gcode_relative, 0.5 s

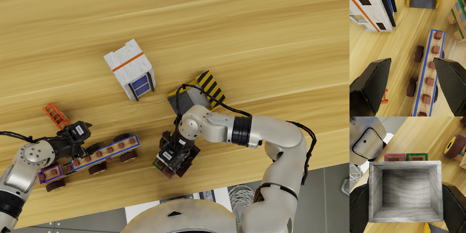R 174 -12 111, -36 39 -85, 78 63 -5, 63. L 261 171 162, 28 -57 -77, -91 -43 -1, 51. Camera 126 -11 894, 19 -4 -98, -18 -98 0

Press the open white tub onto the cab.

T1 G91 G1 X0.3 Y0.9 Z-16.1 A-0.2 B-0.5 C1.5 S23.0
T2 G91 G1 X0.0 Y0.0 Z0.0 A0.0 B0.0 C0.0 S51.3
